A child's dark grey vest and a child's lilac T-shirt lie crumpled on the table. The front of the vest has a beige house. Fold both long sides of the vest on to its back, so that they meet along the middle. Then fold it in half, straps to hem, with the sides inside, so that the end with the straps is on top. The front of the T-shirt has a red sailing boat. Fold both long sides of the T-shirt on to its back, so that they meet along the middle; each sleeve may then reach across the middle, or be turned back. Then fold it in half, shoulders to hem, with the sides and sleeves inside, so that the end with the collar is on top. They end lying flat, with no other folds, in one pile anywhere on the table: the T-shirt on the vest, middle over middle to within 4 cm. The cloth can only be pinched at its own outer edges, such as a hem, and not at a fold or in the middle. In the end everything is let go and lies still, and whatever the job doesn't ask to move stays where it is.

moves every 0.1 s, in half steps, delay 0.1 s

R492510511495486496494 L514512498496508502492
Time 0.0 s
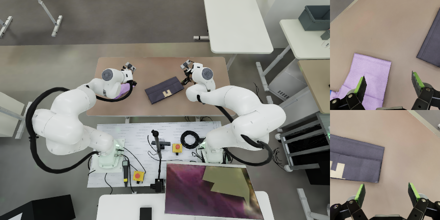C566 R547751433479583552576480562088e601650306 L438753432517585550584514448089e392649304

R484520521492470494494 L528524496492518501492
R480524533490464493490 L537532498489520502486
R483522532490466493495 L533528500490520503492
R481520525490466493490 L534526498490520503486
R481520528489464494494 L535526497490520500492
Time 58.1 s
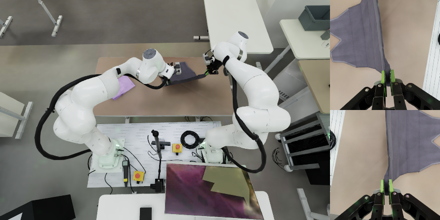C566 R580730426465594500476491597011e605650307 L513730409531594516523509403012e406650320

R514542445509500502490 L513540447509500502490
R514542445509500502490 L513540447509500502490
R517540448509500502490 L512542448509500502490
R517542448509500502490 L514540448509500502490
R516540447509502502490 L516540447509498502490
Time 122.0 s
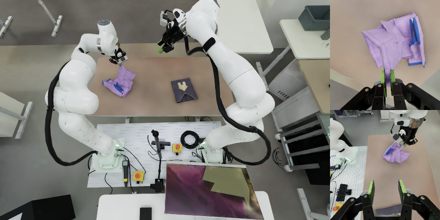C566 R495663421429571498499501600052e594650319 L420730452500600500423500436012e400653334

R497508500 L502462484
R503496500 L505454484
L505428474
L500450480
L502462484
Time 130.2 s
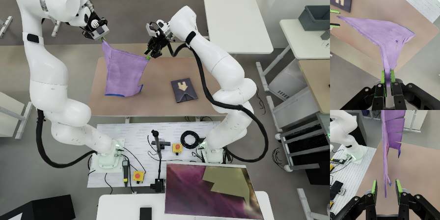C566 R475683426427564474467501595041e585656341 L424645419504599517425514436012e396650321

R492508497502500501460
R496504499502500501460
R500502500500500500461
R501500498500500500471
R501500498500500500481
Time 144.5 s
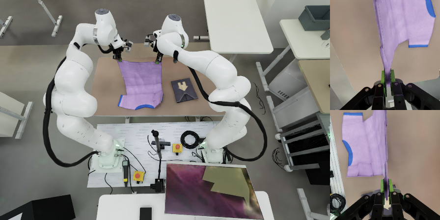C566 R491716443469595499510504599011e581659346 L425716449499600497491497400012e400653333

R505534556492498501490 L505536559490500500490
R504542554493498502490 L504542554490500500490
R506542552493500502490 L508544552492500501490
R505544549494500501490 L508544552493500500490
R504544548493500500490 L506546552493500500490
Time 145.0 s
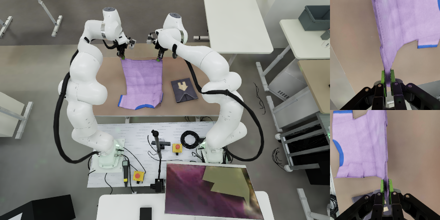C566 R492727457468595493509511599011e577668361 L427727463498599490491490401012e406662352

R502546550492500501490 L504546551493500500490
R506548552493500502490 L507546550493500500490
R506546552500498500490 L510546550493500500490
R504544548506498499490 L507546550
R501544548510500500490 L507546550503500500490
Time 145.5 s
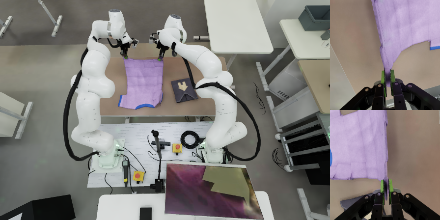C566 R494740470468594489509515598011e573681373 L427740476498599484491484402012e409675368

R504548551513500500490 L508548549510500497490
R505554546511500498490 L507552543511500498490
R503556540508500499490 L505558539508500499490
R503558540507500500490 L504562538506500499490
R505552536507500500490 L505556534
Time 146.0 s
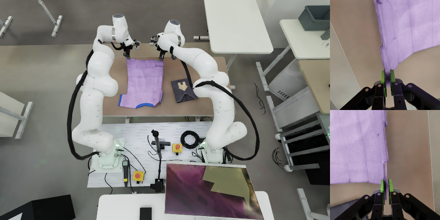C566 R494754481469595497509506599011e572688377 L429753487499600491491491401012e410683375

R503532522 L503534522503500500490
R501524516506500499490 L504526518504500498490
R502522517 L503524515504500498490
R501530518506500499490 L502532514504500498490
R502526517 L505528514
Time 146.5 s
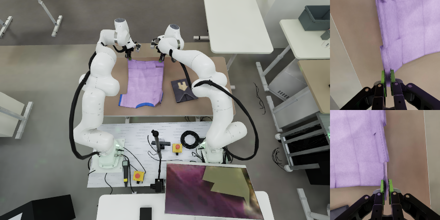C566 R495763487469595501509503600011e571692380 L429763493499600495491495401012e410688378

R502514511 L504518511
R502506507 L504508505
R501508508503500500490 L502510507501500498490
R501510508506500499490 L502512504
R501512508 L502514507
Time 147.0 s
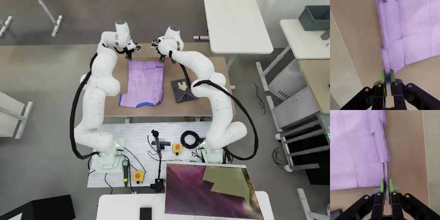C566 R495767489469595502509501600011e570695381 L429766495500600496491496401012e410690379

R502514507504500501490 L504516508501500498490
R506512505 L504512508
R506512502 L502508504
R504510498
R502510497
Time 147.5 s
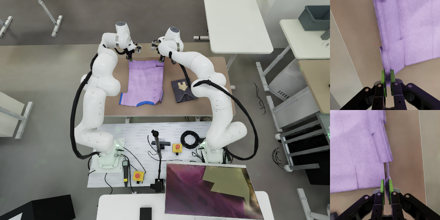C566 R495768491469595505510498600011e570695381 L429769496500600497491497400012e410691380

R504510498
R504510498
R504510498
R504510498
R504510498
R504510498
R504510498
R504510498
R504510498
R504510498
R504508498500498497519 L500496500502500501520
R504506498500498497519 L500496500502500501520
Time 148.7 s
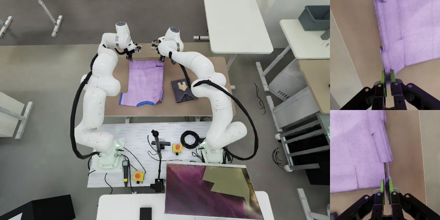C566 R495768491469595505509498600011e571694381 L429769496500600497491497400012e410691380

R518478483500500497519 L501470496502494501519
R528444473500502500511 L498446489499488502510
R539446449 L495458476499480502500
R536478437 L495490471499472502500
R531508436501498498500 L497518468502468501500
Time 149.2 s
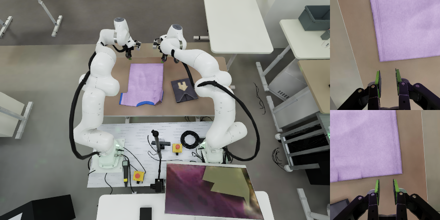C566 R500760484470595504510499600031e574683375 L429761494500600497502497400032e410687377

R532500439 L499512469502468501500
R536488437500500497500 L497502465502468501500
R536492437 L495506466502468501500
R533496437 L497510468502470501500
R532496439 L497508468502470501500
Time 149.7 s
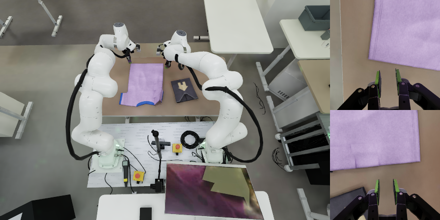C566 R508759468473596504509499600031e580668362 L429764486500600497531497405032e411677370

R534492438500500500500 L497506468502468501500
R534492438 L495506466502468501500
R533494437500500497500 L495506466502468501500
R536494437 L497508468502468501500
R533494437 L497508468502470501500
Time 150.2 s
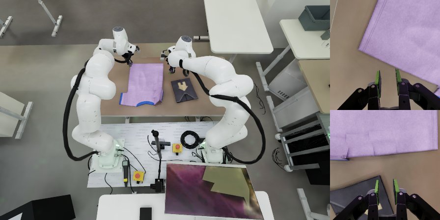C566 R516757452474597503509499600031e585659348 L428765478500600498558498418032e411671364

R534494438 L495508466502470501500
R534494438501500498500 L494506468502468501500
R534494438 L495506466502468501500
R534494438500502497500 L497506468502468501500
R534494438 L495508466502468501500
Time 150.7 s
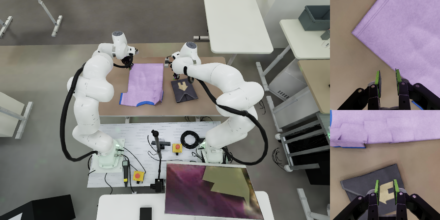C566 R526755435476597503509499600031e590652331 L427767469500600498581499441032e411666357

R534494438 L494508468502470501500
R534492435 L494510468502470501500
R536494437498500499500 L497510468502468501500
R534494438 L494510468502468501500
R533494440 L494512468502470501500
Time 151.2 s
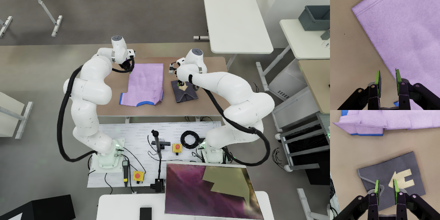C566 R534754420478597502509500600031e595650315 L426770462500600499594499467032e410662352

R534494438501500498500 L494512468502470501500
R532494439 L496512472502472501500
R526496449 L495510476502476501500
R522498461 L495508481502480501500
R513500480 L497506488502490501500
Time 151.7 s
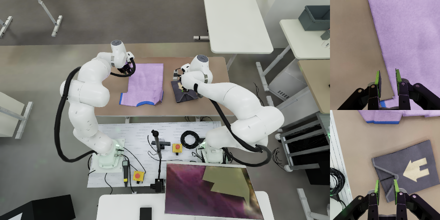C566 R540752407479598502509500600031e599651302 L426772456500600499599500489032e409659348

R511498483 L498504489502492501500
R510498480 L498504489500490500500
R513498477498500499500 L497504488500490500500
R510498480 L497502490502492501500
R508500486 L499502492502492501500
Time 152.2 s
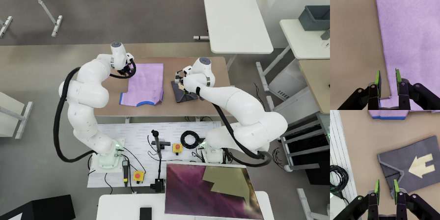C566 R543752402479598502509500600031e601652296 L425773454500600499600500497032e408659346

R508500486 L497504490502492501500
R511500483 L496504492500494500500
R509500484 L496504492500494500500
R507500490 L499502494
R502500497 L501500496
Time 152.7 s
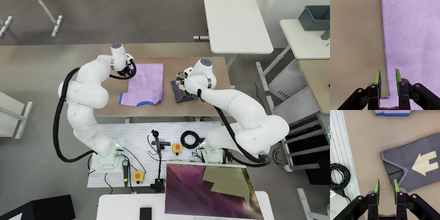C566 R544751399480598502509500600031e602653293 L425774452500600499600500503032e408658346

hold
hold
hold
hold
hold
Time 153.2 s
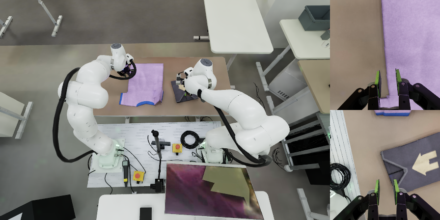C566 R544751399480598501509500600031e602653292 L425774452500600499600500503032e408658345

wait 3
L500514500500502500500
L500528500
L502534501503504500500
L503522502
L503514500
L500512500
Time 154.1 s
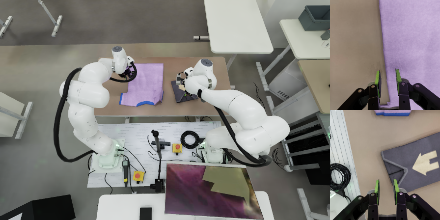C566 R544751399480598501509500600031e602653292 L425780452500600501600500501032e409659347

L502516501
L502518504
L503516502
L500514503
L502508501498500499469
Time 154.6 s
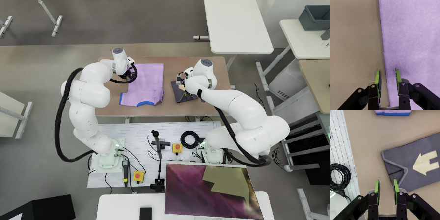C566 R544751399480598502509500600031e602653292 L425783452500600501600500501032e410660348

L500504503498500499469
L502502501498500499472
L502502501500500500483
L502502501500500500489
L500502503500500500489
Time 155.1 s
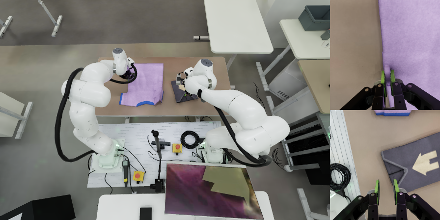C566 R544751399480598502509500600031e602653292 L425784452500600500600500502012e410660348

L499502502500500500489
hold
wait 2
L507458500
L517414501
L534388498498500506490
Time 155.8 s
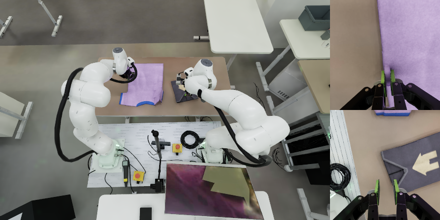C566 R544751399480598502509500600031e602653292 L427779453500600501600500501012e410660348

L544402495498500513490
L558440499499500517490
L563454500499498517490
L560474500498498519490
L558484504498500519490
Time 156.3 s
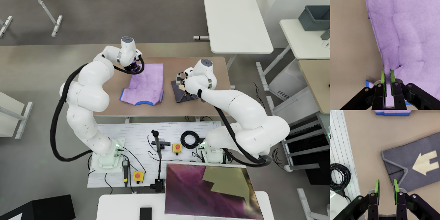C566 R544751399479598502509500600031e602653292 L440760452489599500599511501012e411658343

L559502502499500517490
L556508502499498517490
L552520502499498517490
L553526503499500517490
L529518502500500510490
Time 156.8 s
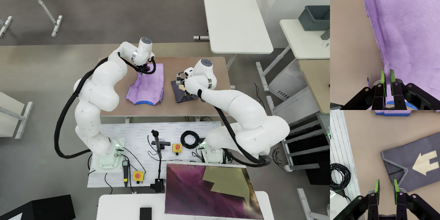C566 R544751399479598502509500600031e602653292 L456762452474597499597526501012e422664349

L518518503501498508490
L513518502501498508490
L524528501500500510490
L518516499
L504508501499500504490
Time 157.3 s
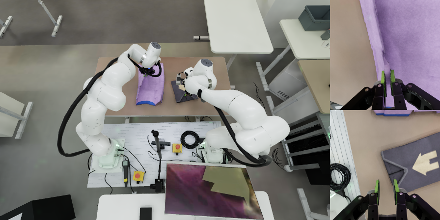C566 R544751399479598502509500600031e602653292 L463769452467594500594533501012e428669352

L500512500
L508518499499500504490
L511520498
L508524499500498503490
L507526498500498503490
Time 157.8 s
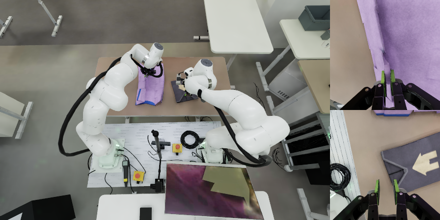C566 R544751399479598502509500600031e602653292 L464771453464593500593536501012e430672354

L507524498
L508520499
L503514500
L500512500
L500510500
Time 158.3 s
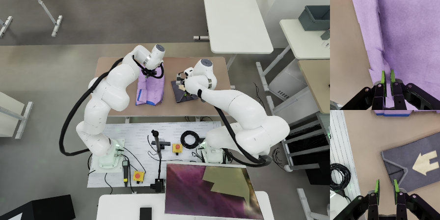C566 R544751399479598502509500600031e602653292 L465773453463593500593537501012e432673354

L501510498
L501510498
L501510498
L501510498
L501510498
L501510498
L501510498
L501510498
L501510498
L501510498
L501506498500500500520
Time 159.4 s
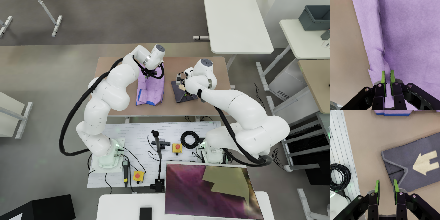C566 R544751399479598502509500600031e602653292 L465773453463593500593537501012e432673354

L503504500500500500520
L523480500500500497519
L540448500500500493509
L553454500500498487500
L555486497499498484500
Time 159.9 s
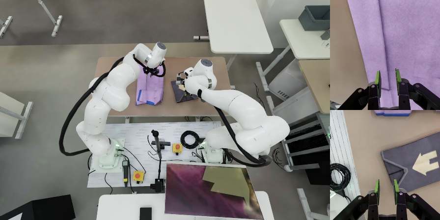C566 R544751399479598502509500600031e602653292 L471768453467594500594533501031e432673355

L557514501499500482500
L562508504500500480500
L560500503500500480500
L558502504501500483500
L534506501500500490500
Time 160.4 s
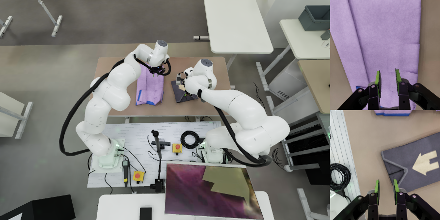C566 R544751399479598502509500600031e602653292 L486769453483599500599517501031e433675356

L530506500500498490500
L532504501501498488500
L537506501501500488500
L520506500
L516502502499500494500
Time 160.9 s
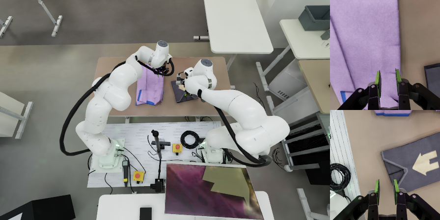C566 R544751399479598502509500600031e602653292 L495771453492600500600508502031e434676357

L516500502499500494500
L520504500500500493500
L517506501
L514504501499500494500
L513502500
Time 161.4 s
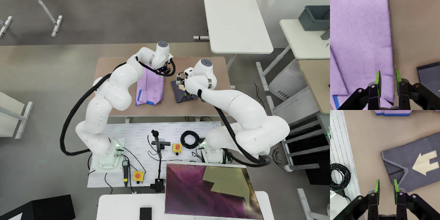C566 R544751399479598502509500600031e602653292 L499772453497600500600503502031e434677357

L513500502499500494500
L510500500
L504500501
hold
hold
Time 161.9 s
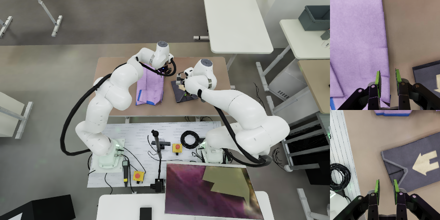C566 R544751399479598502509500600031e602653292 L501772454500600499600500502031e434678358

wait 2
L499512502
L495526504501502498500
L494532505
L496520502501502498500
L500510500
L501510498
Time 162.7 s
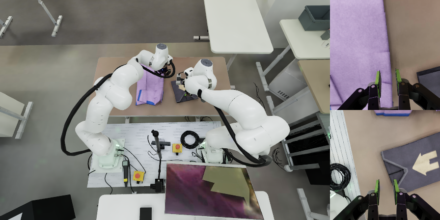C566 R544751399479598502509500600031e602653292 L501778454500600500600500500031e435679359

L500516500
L500516500
L500514500
L500510500
L500506500500500500469
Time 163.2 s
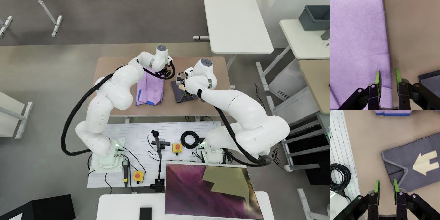C566 R544751399479598502509500600031e602653292 L501781454500600500600500500031e435680359

L500502500500500500469
L500502500500500500473
L500500500500500500484
L500500500500500500488
L500500500500500500488
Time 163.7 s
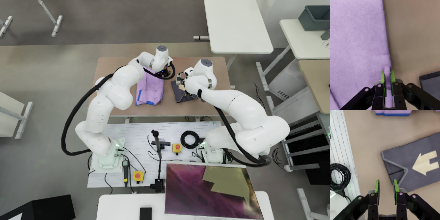C566 R544751399479598502509500600031e602653292 L501782454500600500600500500013e435679359

L490460500500500500488
L480418500
L454396498499500494490
L440410497498500489490
L434450498499500484490
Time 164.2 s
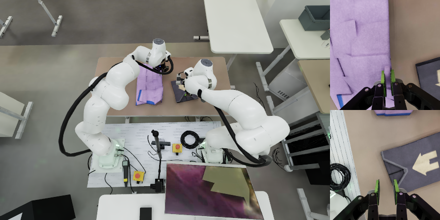C566 R544751399479598502509500600031e602653292 L495765455503600500600497500013e430673356

L440466497501500483490
L442484494501500483490
L439494494499500484490
L440506497499500484490
L445514496501502483490
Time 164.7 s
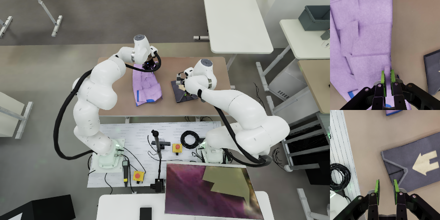C566 R544751399479598502509500600031e602653292 L479759455518598500598482501013e418663350

L446526494502502484490
L448532496501500486490
L461536495500500487490
L472534497498500489490
L480528497500500490490
